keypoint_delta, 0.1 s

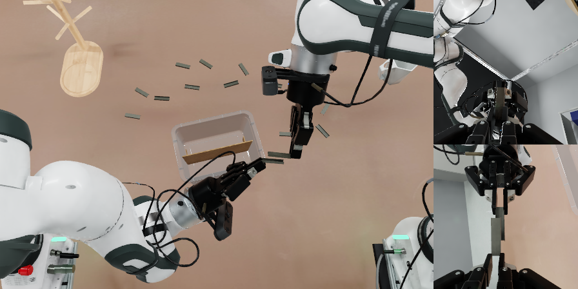R 160 711 256, -8 71 -70, 7 70 71, 13. L 83 746 237, 81 -45 38, 7 71 70, 13. Camera 1037, -1 93 36, 100 1 0

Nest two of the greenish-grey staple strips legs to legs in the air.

R502500500501508507499491489 L496499498500492491502510509
